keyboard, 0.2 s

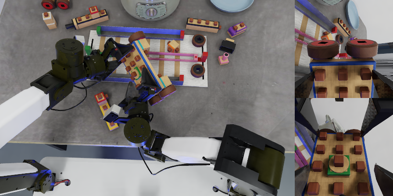R -33 614 292, -6 3 100, 48 -88 5, 87. L -73 601 361, 71 43 56, 48 -88 6, 77. Camera 795, -1 94 35, 100 1 0

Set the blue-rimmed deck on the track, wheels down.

R> a1 w5 L> x42
